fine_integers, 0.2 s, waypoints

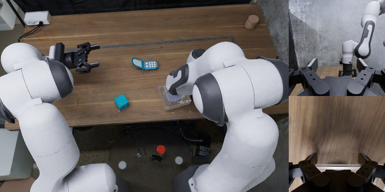R 440 -222 23, -1 -1 -100, -97 -22 1, 85. L 529 197 271, 0 -98 21, -100 0 0, 82. Camera -40 21 1085, 40 -1 -91, -7 -100 -2
43982,-22185,2299,24433,-19489,-3,8457,52861,19698,27114,10495,-10478,12975,8166

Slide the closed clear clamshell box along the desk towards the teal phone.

43470,-20795,2928,24417,-19687,-48,8500,52838,19692,27114,10486,-10482,12973,8153
